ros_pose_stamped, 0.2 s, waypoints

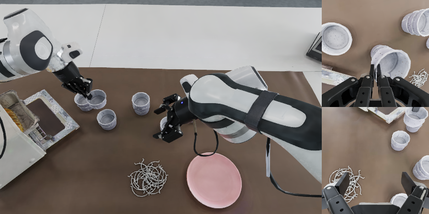R 485 24 200, 2 71 -70, 100 -3 0, 88. L 638 286 150, -7 -30 -95, -22 -92 31, 8. Camera 151 16 792, 56 -2 -83, 0 -100 2
right_pose: {position: {x: 0.4853, y: 0.0245, z: 0.1996}, orientation: {x: -0.662, y: -0.643, z: -0.276, w: 0.268}}
right_gripper: {position: 0.0884}
left_pose: {position: {x: 0.6383, y: 0.2862, z: 0.1500}, orientation: {x: 0.980, y: -0.116, z: -0.020, w: 0.158}}
left_gripper: {position: 0.0076}

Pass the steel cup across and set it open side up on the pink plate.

right_pose: {position: {x: 0.4854, y: 0.0244, z: 0.1997}, orientation: {x: -0.662, y: -0.643, z: -0.276, w: 0.268}}
left_pose: {position: {x: 0.6121, y: 0.2520, z: 0.1578}, orientation: {x: 0.983, y: -0.087, z: -0.014, w: 0.163}}
left_gripper: {position: 0.0000}
